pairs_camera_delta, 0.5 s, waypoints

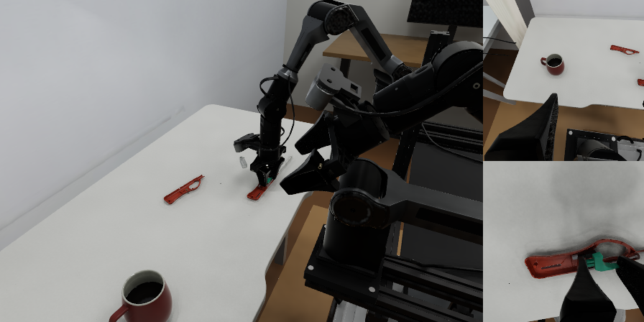R 76 51 1009, -1 85 53, 65 -40 65, 41. L 81 3 495, -70 45 55, 30 -52 80, 100. Camera 611, 0 -84 -54

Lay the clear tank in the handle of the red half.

R: position x=+0 y=+0 z=+2 rotation rx=+0.5 ry=+0.4 rz=-0.4 grip=+15 | L: position x=+0 y=+0 z=+0
